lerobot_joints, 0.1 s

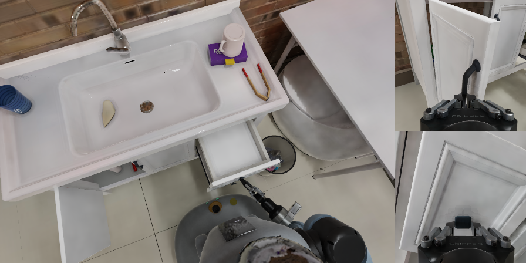R joints -129 70 28 122 75 5 -31, 215 -143 347, 91 39 -16, -1 -36 -93, 31. L joints 124 -40 -77 -63 -55 -26 75, 161 620 320, 75 -44 -50, -51 -86 0, 10. Camera 201 73 1339, 28 -10 -95, -34 -94 0
{"right_j1.pos": -128.7, "right_j2.pos": 69.6, "right_j3.pos": 27.9, "right_j4.pos": 121.7, "right_j5.pos": 74.8, "right_j6.pos": 5.0, "right_j7.pos": -31.1, "right_grip.pos": 30, "left_j1.pos": 124.1, "left_j2.pos": -39.9, "left_j3.pos": -76.5, "left_j4.pos": -63.2, "left_j5.pos": -54.6, "left_j6.pos": -25.6, "left_j7.pos": 75.1, "left_grip.pos": 9}

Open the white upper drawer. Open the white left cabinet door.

{"right_j1.pos": -128.8, "right_j2.pos": 69.2, "right_j3.pos": 27.7, "right_j4.pos": 121.8, "right_j5.pos": 74.9, "right_j6.pos": 5.2, "right_j7.pos": -31.2, "right_grip.pos": 0, "left_j1.pos": 124.2, "left_j2.pos": -39.9, "left_j3.pos": -76.5, "left_j4.pos": -63.2, "left_j5.pos": -54.6, "left_j6.pos": -25.7, "left_j7.pos": 75.1, "left_grip.pos": 0}
